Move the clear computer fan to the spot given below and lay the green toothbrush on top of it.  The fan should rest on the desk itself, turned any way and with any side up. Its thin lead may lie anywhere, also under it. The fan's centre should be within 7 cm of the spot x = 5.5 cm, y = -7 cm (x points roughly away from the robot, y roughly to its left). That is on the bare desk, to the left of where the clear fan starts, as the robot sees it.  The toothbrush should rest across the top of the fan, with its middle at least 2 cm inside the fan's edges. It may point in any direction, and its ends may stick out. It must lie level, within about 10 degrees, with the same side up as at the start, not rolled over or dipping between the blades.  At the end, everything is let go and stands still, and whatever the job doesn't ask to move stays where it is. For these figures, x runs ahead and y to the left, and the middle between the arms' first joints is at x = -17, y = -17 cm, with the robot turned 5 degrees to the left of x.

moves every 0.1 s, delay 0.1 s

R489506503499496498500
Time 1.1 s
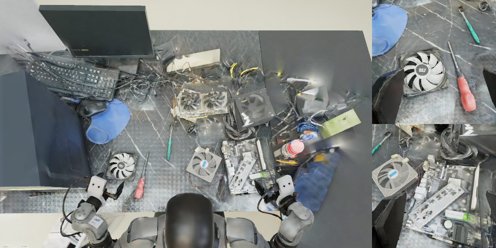C571 R577719278465557574592508538080e578714213 L438722277530559575593497464080e442719213

R478513506498492497500
R460523510496483496486
R449530512495477495486
R445533511495474495481
R446532509496474496487e508499516
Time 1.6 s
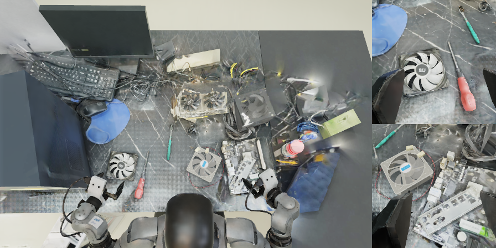C571 R566726281455561565585507552068e578715215 L438722277530559575593497464080e442719213

R449532506496477495482e508499518
R449531504496479496488
R451530501496482495484
R455531499496483492489
R459531496496486490492
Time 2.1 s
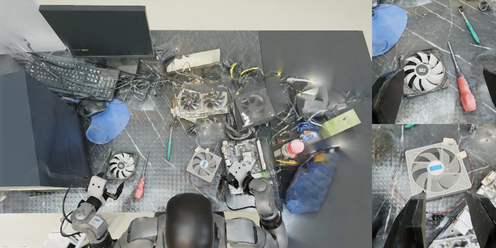C571 R542741285441569543562505578037e580717227 L438722277530559575593497464080e442719213

R460531494496487489500
R468527492496490491500
R473522491497491493500
R484516494498494495500
R489509497500496497500e499499511
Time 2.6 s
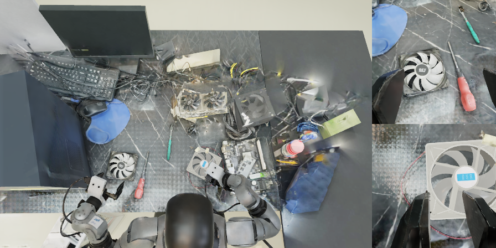C571 R528752284445578529549502587032e578720239 L438722277530559575593497464080e442719213

R494503499e501497506
R494499498
R496498499
R497497500
R497497501
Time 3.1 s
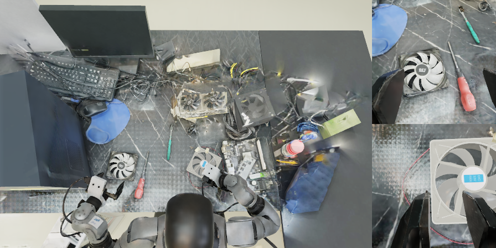C571 R526754283446580528548501588032e578720241 L438722277530559575593497464080e442719213

R497497500
R498497500
R498497500
R497497501
R497497501
R497497500
R497497500
R497497500
R489507499
R481516498
R481521499
R487521500
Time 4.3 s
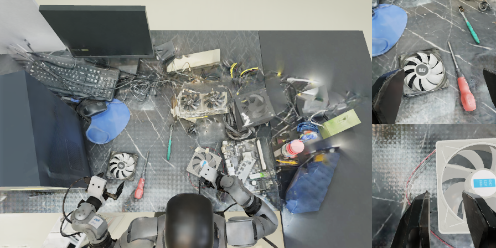C571 R523758282446580527548502588032e576722241 L438722277530559575593497464080e442719213

R492516501
R494512501
R495506501502499501495
R495503501501499501495
R495499501501499501471
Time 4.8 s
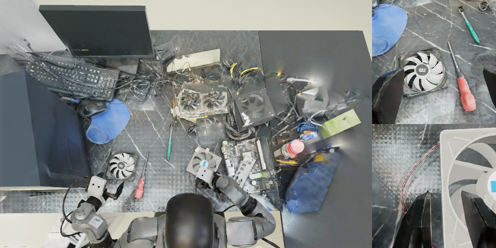C571 R521765282447580528548501588029e574723240 L438722277530559575593497464080e442719213

R496498501502499501473
R496497501502498501488
R496497501502498501490
R496497500501499501490
R497497501501499501490
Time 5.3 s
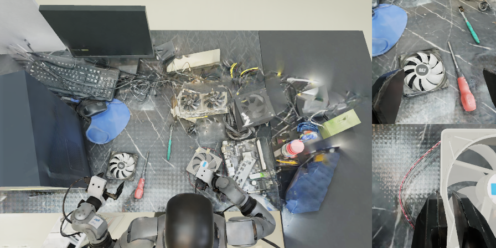C571 R521766282446580528548501588011e574724240 L438722277530559575593497464080e442719213

R497497500
R497497500
R497497501
R497497501
R497497500
R497497500
R497497501
R497497501
R497497500
R497497500
R497497501
R497497501
R497497501
R494489499
R491482497
R474476487501488501490
R458475478502478502491
R448487468501469501491
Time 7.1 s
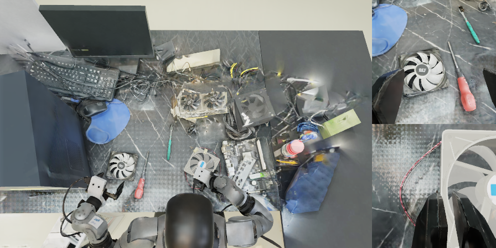C571 R518762282446580526545501589011e573724242 L438722277530559575593497464080e442719213

R446499461499465501491
R455509465499469500491
R465514471499475500491
R476514481499486500491
R483513489500493501491
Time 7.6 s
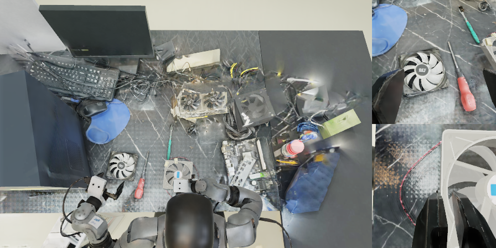C571 R497762269440580499501501600011e564725257 L438722277530559575593497464080e442719213

R489509495501497501491
R492506498502498502491
R496504498
R497502498
R499502498
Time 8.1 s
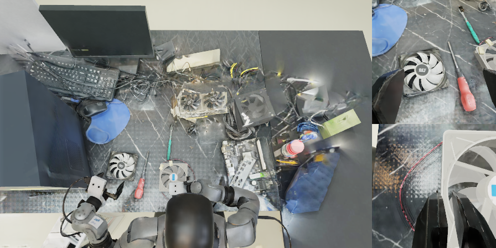C571 R494765267439579498497501600011e561726257 L438722277530559575593497464080e442719213

R500502498
R501502498
R501502498
R501502498
R501502498
R501502498
R501502498
R501502498
R501502498
R501502498
R501502498
R501502498
R501502498500500499514 L507504507
R501501498500500499513 L514508513500500501500
R501500498499500499510 L526515522499505499492
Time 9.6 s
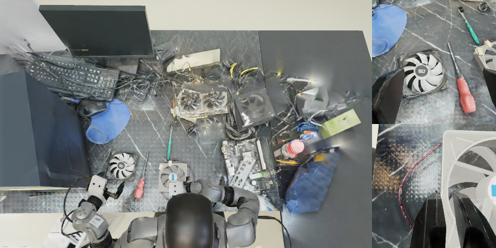C571 R493766267439579498496500600017e561726257 L439723279530558575593497464080e442720214

R499495500 L533521527498509497492
R498486500 L537524530498510496485
R498477499 L538526530498509497489
R514464504501503505500 L538527529499506497485e506511520
R530454508501507507500 L538527529499505498489e508511519
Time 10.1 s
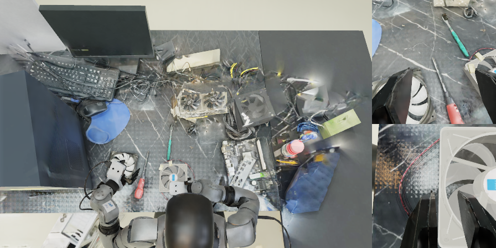C571 R496763268440580498498501600022e563724256 L453731291540557572589494455061e443726224

R546458515502510509517 L542526528500504498484
R551465519502510510517 L542526529501501500488
R550471524503509511522 L538525524503496503487
R544471527505507512515 L533522522506492506491
R549473531506505510523 L535523523504492506491
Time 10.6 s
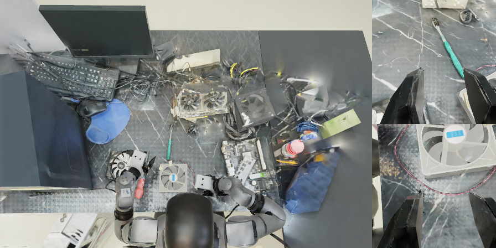C571 R519752273435575507516504599048e582715244 L469743303540556572590493456038e451732232

R556474534506503507517 L539524526501493505495
R549476532506501505517 L536523521497495505500
R541479527505500503510 L531521514496496504500
R526485518503499502508 L521513508497498504500
R517489512 L515507505
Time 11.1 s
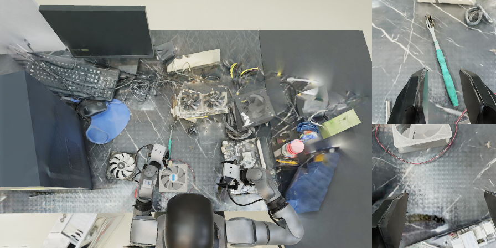C571 R540745284430570512520502598077e589704235 L482754312528561575594498467032e464737238

R507492507 L509500504
R503493505 L508496503
R501494504 L507493504
R500494504 L507492504
R500494503 L507492503
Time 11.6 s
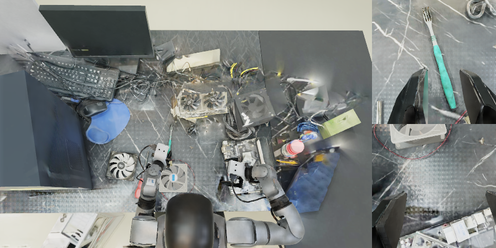C571 R543744285430570512520503598079e589703235 L484757312525563573595499468032e465737238

R500494503 L507492503
R500494503 L507492503
R500494503 L507492503
R500494503 L507492503
R500494503 L507492503
R500494503 L506493503
R500495503 L504495502
R499496502 L502498501
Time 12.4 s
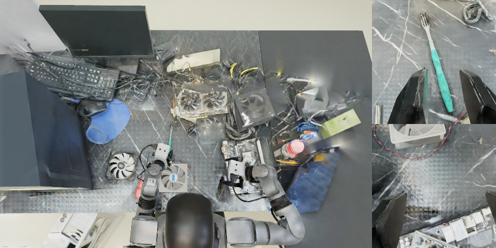C571 R544743285430570512520502598079e589703235 L485756312526562574594499467032e466737239

R499496502 L501498501
R499496502 L501498501
R499496502
R499496502
R499496502
R500497502
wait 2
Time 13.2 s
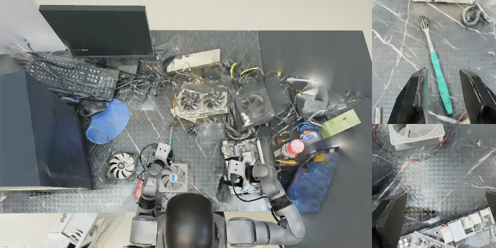C571 R543743286429570513519501598079e589703235 L485755313527561575594500467032e466737240

hold
L501511509493498502500
L502522517487497503500
L501530515485496504500
L499533507485496504500
L497526502491497503500
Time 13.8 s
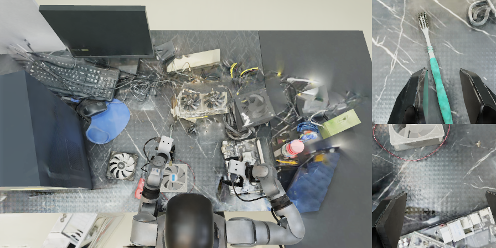C571 R543742286429570513519501598079e589703235 L487761318523570568595499469032e469736247

L498519501495499502500
L499512501
L500510501
L500507501500500500492
L500505500499500500492
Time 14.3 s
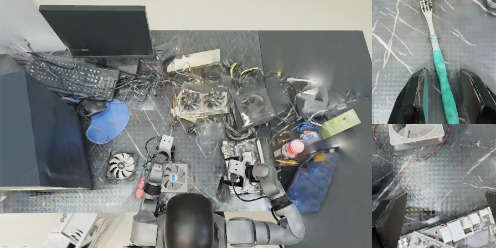C571 R544742286429570513519501598079e589703235 L486767319520574564596499471030e470736249

L500503499499500500489
L500503499500500500492
L500502500500500500490
L500501500500500500493
L500501500500500500486
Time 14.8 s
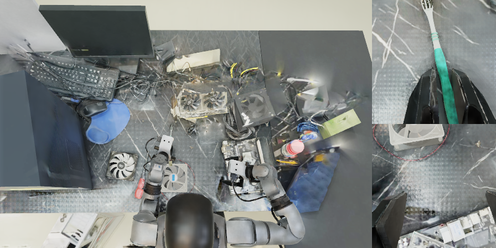C571 R544742286429570513519501598079e589703235 L486768319520574564596500471015e470736249

L501501500500500500488
L501501500500500500490
L500501500500500500490
L500501500499500500490
hold
L500491499501501499490
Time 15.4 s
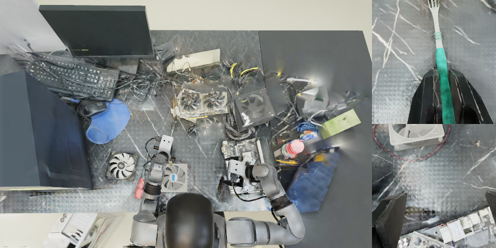C571 R544742286429570513519501598079e589703235 L485768319519574564596500471011e469736249

L500480498503501499490
L503467493505516497490
L503462487506531497490
L506463474502540498490
L516467464497542498490
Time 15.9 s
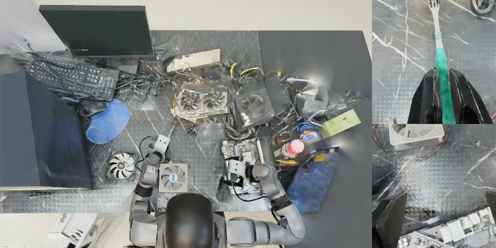C571 R544742286429570513519501598079e589703235 L483758316532571562588503452011e459733249

L513477456495540500490
L509487451494539501490
L508496454497536499490
L507500460499534498490
L505505464500532497490
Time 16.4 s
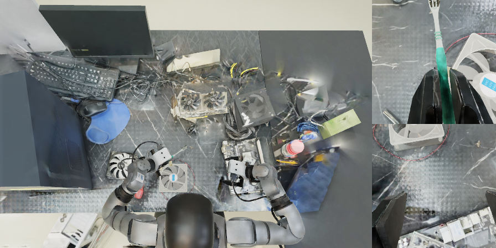C571 R544742286429570513519501598079e589703235 L486751299556576532550500413011e440722247

L503508466501532498490
L500513470501520498490
L498516476502508499490
L497515485
L497511494
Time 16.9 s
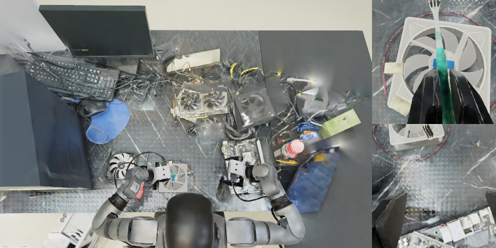C571 R544742286429570513519501598079e589703235 L489758281567574506513496401011e435718238

L498508499
L496507500
L496505502
L495504502
L496503502
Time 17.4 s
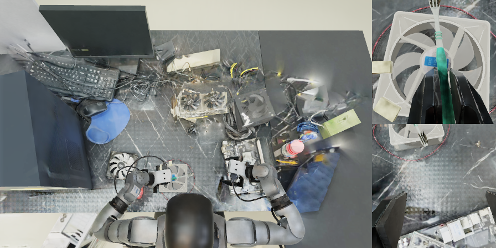C571 R544742286429570513519501598079e589703235 L490761279568573507512498401011e435718235

L496501503
L495501502
L495500502
L495500503
L495500503
L495500503
L495500503
L495500503
L495500503
L496500503
L498500502
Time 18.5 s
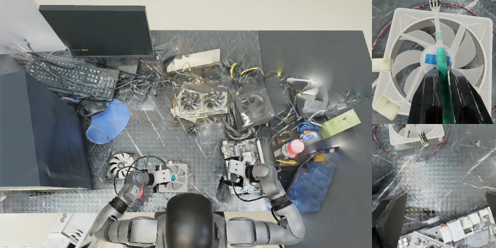C571 R544742286429570513519501598079e589703235 L489761279567573507513498401011e436718235

hold
hold
hold
L499499500500500500518
L499498500500500500518
L499497500500500500513
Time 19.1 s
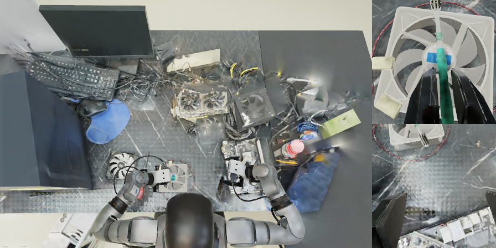C571 R544742286429570513519501598079e589703235 L489761280567574508514498401014e435718235

L500497500
L499488500500500500511
L499479499500500499511
L495464498500500495535
L491455497500500491530
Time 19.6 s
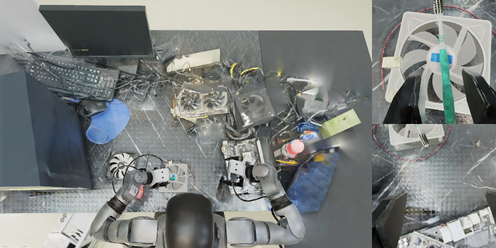C571 R544742286429570513519501598079e589703235 L488756280567574509514500401043e434717235

L488460498501500491530
L489468500502500492516
L493481501502500495508
L497490502
L499497501
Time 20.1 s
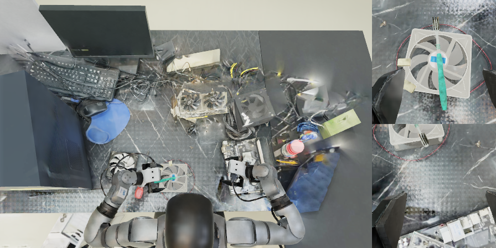C571 R544742286429570513519501598079e589703235 L483744279573567510514499401079e432712231

hold
hold
hold
hold
hold
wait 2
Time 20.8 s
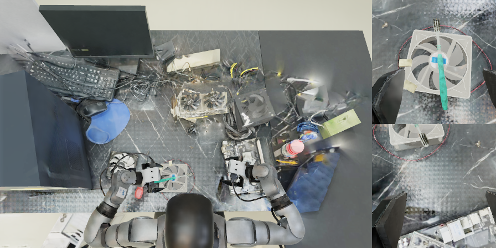C571 R544742286429570513519501598079e589703235 L483743280574566510514499401079e432712230

hold
hold
hold
hold
hold
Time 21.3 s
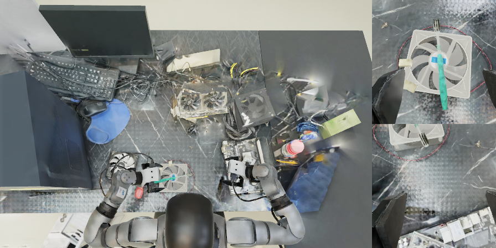C571 R544742286429570513519501598079e589703235 L483743279574566510514499401079e432712230

done
